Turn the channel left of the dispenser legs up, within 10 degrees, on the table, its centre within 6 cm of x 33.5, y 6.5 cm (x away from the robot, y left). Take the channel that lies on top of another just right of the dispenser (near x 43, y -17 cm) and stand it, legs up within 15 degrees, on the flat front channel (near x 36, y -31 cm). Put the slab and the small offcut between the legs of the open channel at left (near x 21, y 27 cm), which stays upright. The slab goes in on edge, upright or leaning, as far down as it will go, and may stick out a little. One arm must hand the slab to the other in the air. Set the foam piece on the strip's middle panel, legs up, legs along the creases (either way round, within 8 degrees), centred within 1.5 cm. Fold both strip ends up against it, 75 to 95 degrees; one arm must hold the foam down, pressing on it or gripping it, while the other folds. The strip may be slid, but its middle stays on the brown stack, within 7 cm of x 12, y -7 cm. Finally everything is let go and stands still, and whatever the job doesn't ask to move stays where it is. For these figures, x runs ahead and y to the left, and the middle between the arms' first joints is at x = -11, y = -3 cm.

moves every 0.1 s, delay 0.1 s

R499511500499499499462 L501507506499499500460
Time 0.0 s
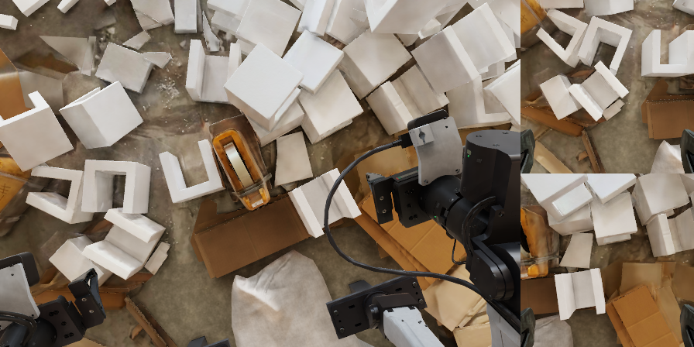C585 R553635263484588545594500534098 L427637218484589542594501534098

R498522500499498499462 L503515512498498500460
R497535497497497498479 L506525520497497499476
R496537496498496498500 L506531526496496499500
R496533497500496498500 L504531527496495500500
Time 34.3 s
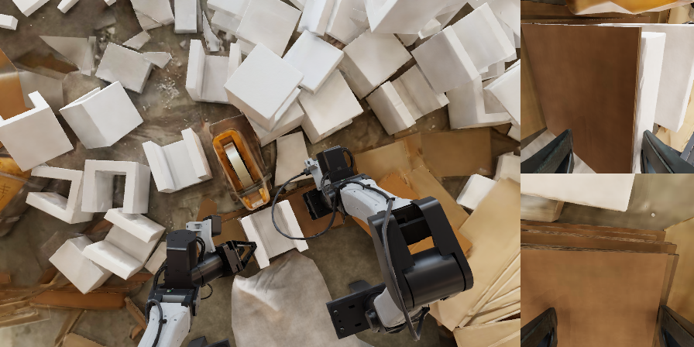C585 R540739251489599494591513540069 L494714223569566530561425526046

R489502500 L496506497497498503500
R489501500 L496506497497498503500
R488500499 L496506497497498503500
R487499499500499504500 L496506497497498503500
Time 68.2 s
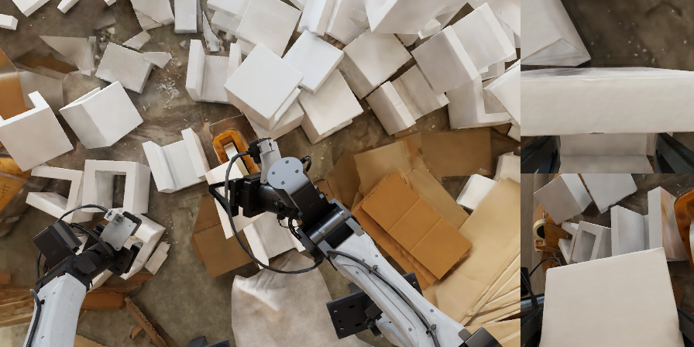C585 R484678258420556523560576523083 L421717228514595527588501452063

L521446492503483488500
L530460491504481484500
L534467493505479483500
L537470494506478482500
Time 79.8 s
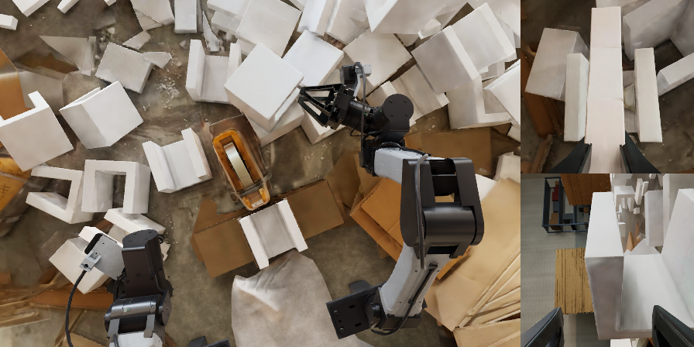C585 R521690307407504537503600496060 L429694220441579519549515586016

R472500516 L494524502507500498490
R467504517 L496529505507501498490
R472510514497502500500 L499533510506502498490
R479514512496502500500 L500536512506503498490
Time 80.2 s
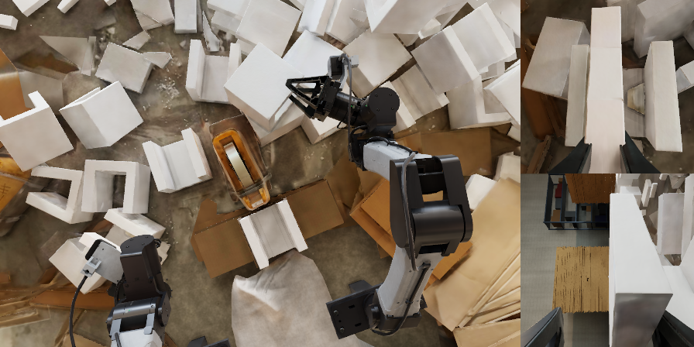C585 R511687311407502536502600500060 L426704217441579518546514588016

R483513510496502500500 L500534512506503499490
R484512509497502500500 L499532512507503499490
R488511506497501500500 L500524513507503499490
R493511504497501499500 L500518513507502499490
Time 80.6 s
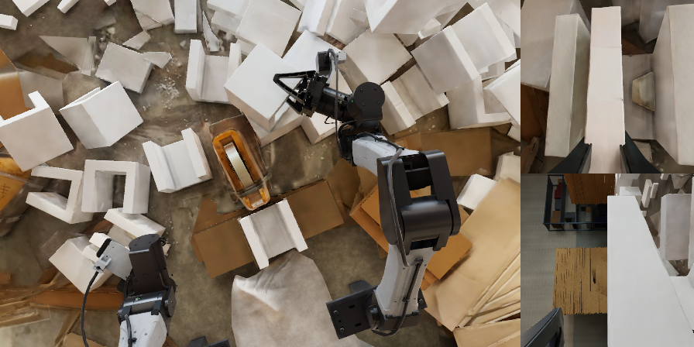C585 R506688313407502536502600500060 L425716216441579517546516587016

R498511503497501499460 L500513513507503499490
R499511503497501499460 L501513511506502498490
R499509503498501500460 L501514508505502498490
R499508503499501500477 L502515507504502498490
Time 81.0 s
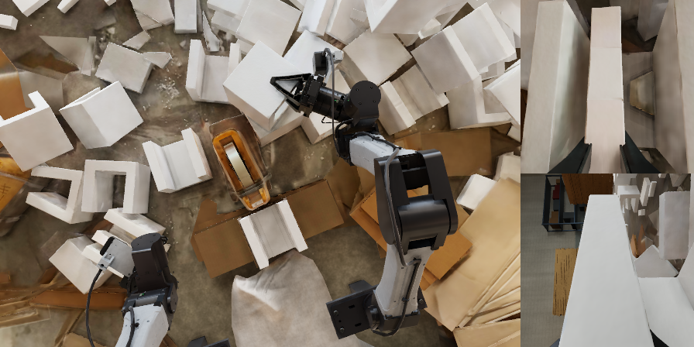C585 R506689313407503536503600498021 L425720217441578519546514588016

R499507502499501500479 L502510506504503498490
R499504500500501500480 L503505506503503498490
R497490494504501498481 L503502506503503498490
R495478487507501495481 L504502505502503498490
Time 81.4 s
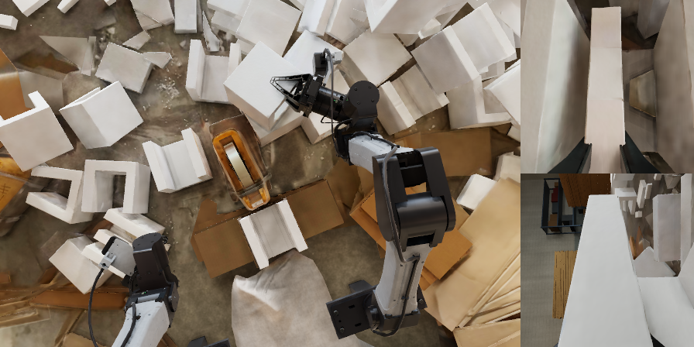C585 R506691314407504538503600496020 L424722218440578520546512588016

R495472473512500491490 L504503505502502498521
R496465464517500488490 L504503504502502498521
R498468469518500489490 L504502503501502498517
R499472468519500488490 L503501502
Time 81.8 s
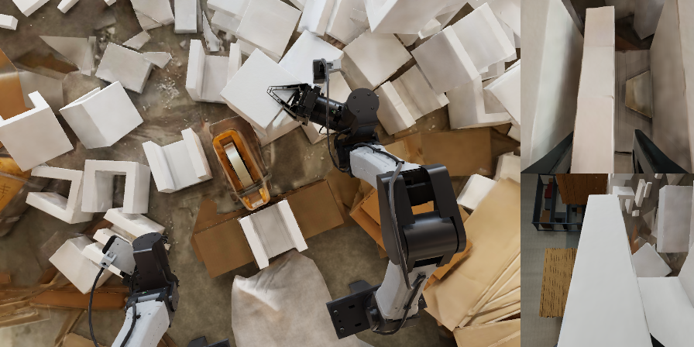C585 R504683305408508538512599507020 L425723218441578521547511588035

R501477466519500486490 L502500502
R501483469515500487490
R506479470518500486490 L507491495500499500500
R513480470520499485490 L513482489499498500500
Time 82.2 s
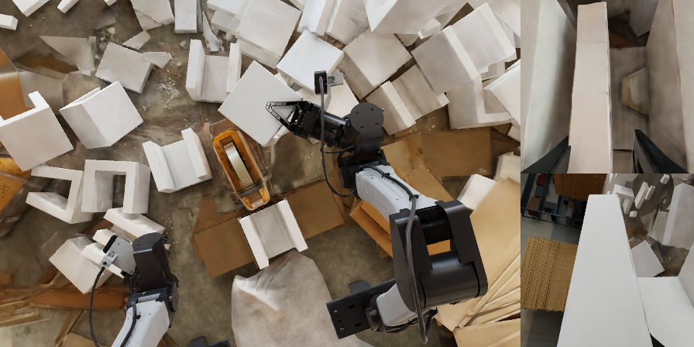C585 R504677296409512540523595523020 L425723218443579522548511587035

R522485471519499484490 L518469486
R527486476520499484490 L519461484498497500500
R527491483516499487490 L514467481496496501500
R528496484515499487490 L509465481495495502514
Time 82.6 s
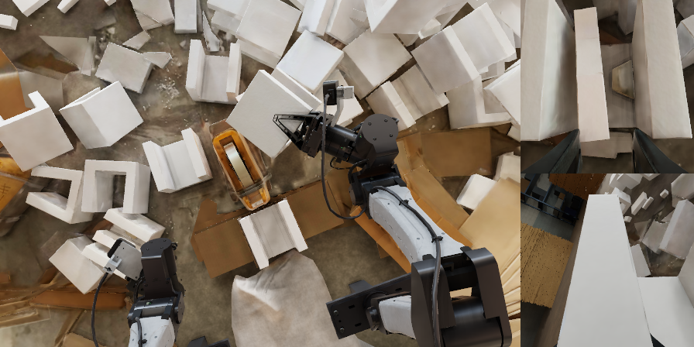C585 R511671290411517543535584540020 L433713218445579526550507586035

R527496482514498487490 L506462482495495502514
R525495481513497488490 L504460485496496503508
R527491479515497488490 L504456488497496503500
R529491478516496487490 L504456486496496503500
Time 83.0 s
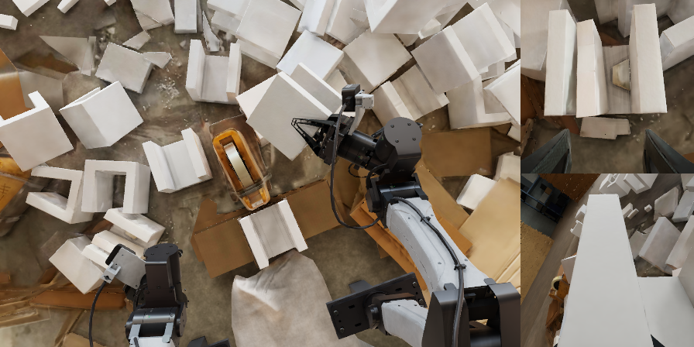C585 R519669288414521547546573551020 L436702216445580525550508586049

R524494478513496489490 L503464487496496503500
R526493479515496488490 L501465488498497503500
R527494478517496486490 L501467489498497503500
R531501484519497484490 L500473491499497503500
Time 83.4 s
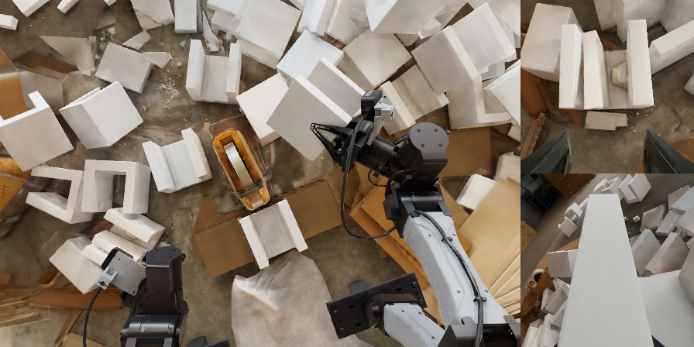C585 R528666286418524551554558561020 L438693215445580523550509586049

R530507491521497484490 L498480494500497503500
R525521500520496484490 L496489493499497503500
R521531507520496484490 L495491494499497504500
R514528506515496488490 L495490496501497504500
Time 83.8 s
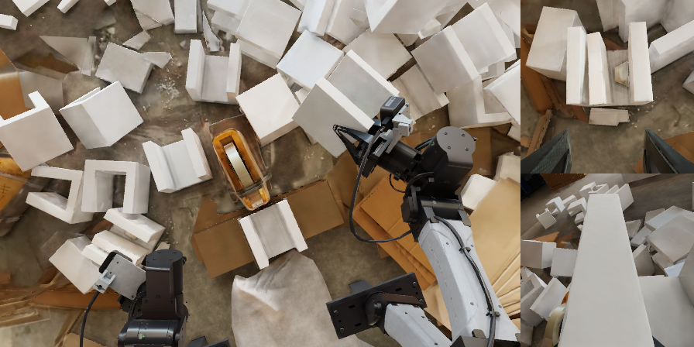C585 R538670288422527557563535569020 L439690214446581522550510586049

R512525507515496489490 L496490497501497504500
R512517508516497490490 L497491499502498503500
R513516510516498491490 L498492500502499502500
R511513508513498493490 L498496500
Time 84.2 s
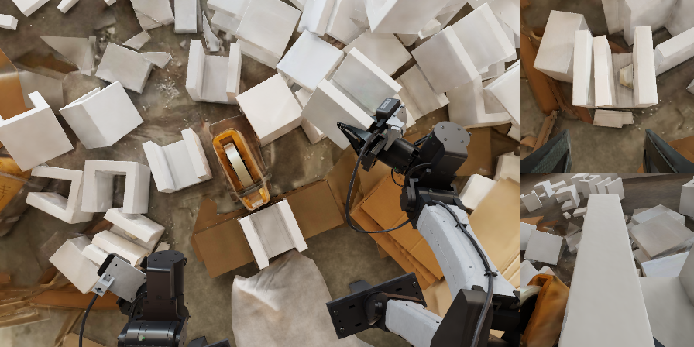C585 R541679292424528558564521574020 L438688213443579522548511587049

R510509505511499494490 L499498500
R508506504509499495490
R508506503507499497490
R507507502506500498490
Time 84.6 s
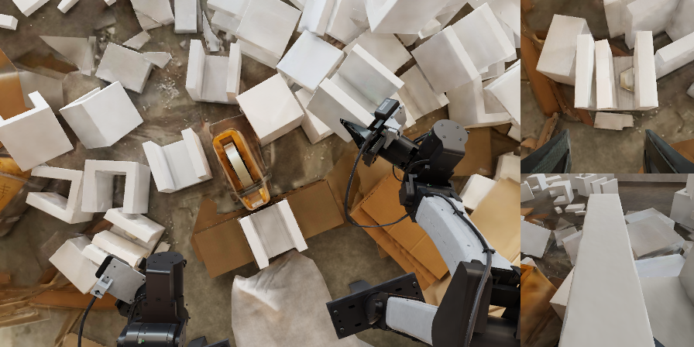C585 R543682294425528560564512576020 L437687213442579522548511587049

R507506502505500498490
R506504501505500498490
R507505501504500498490
R507504500503500499490
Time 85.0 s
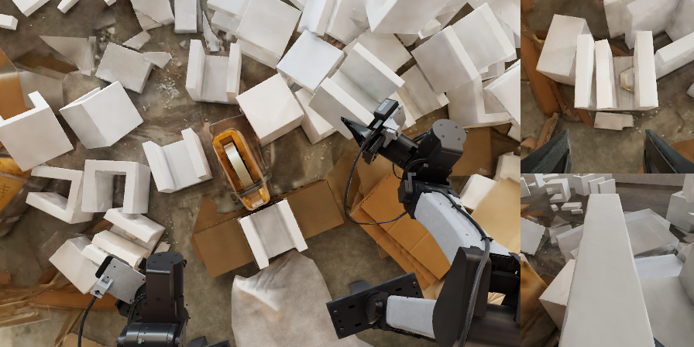C585 R544685296425527561565508576020 L437687213442579522548511587049

R505503499
R504500499
R503498498
R503499498
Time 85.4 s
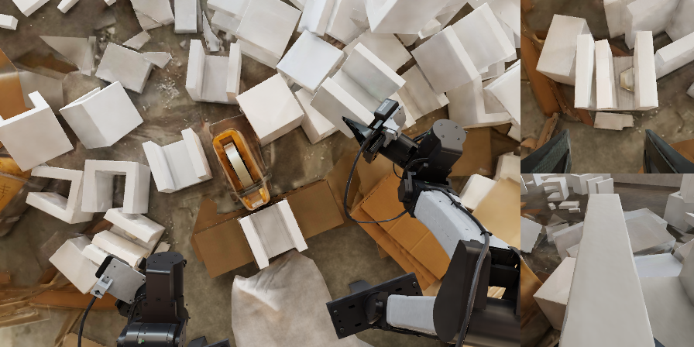C585 R545686296426527561565507576020 L437687213442579522548511587049

R503499497
R502499497
R500499497
R499500496
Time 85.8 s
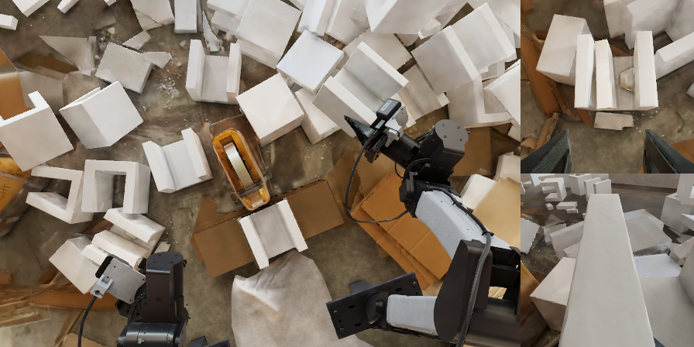C585 R546685296426526562566506575020 L437687213442579522548511587049

R498500496
R498500497
R499500498
hold
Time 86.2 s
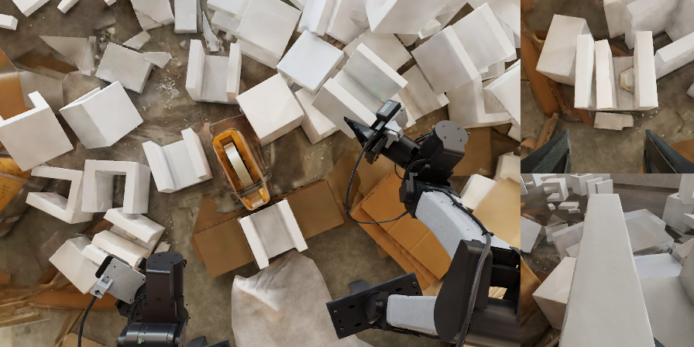C585 R546686296426526562565506576020 L437687213442579522548510587049

hold
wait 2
R501507499500500499490
R501514498
R501522498
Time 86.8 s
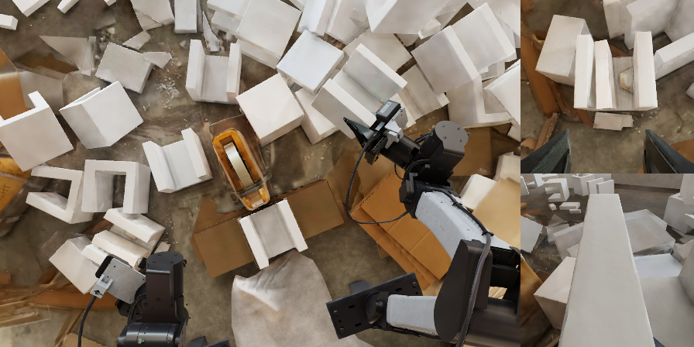C585 R546686295426526561565506576020 L437687213442578522548510587049

R500528499
R500527499499500499490
R500522500
R500515502
